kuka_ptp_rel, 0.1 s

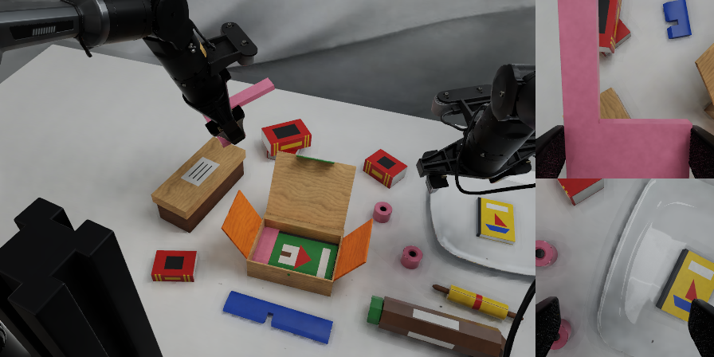R joints 12 111 -83 -3 47 -13, 442 -206 132, 34 4 -94, 43 -89 12, 86. L joints -9 104 -81 -7 50 32, 412 161 174, 35 -20 -92, -67 -73 -10, 79. Camera -100 -86 616, 66 23 -72, 32 -95 0

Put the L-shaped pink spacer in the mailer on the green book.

R: PTP_REL {A1 -2.50, A2 0.74, A3 0.30, A4 0.21, A5 -1.56, A6 2.78}
R: GRIP(85.6)
L: PTP_REL {A1 -2.17, A2 -0.30, A3 0.76, A4 -1.16, A5 0.42, A6 4.01}
L: GRIP(68.9)
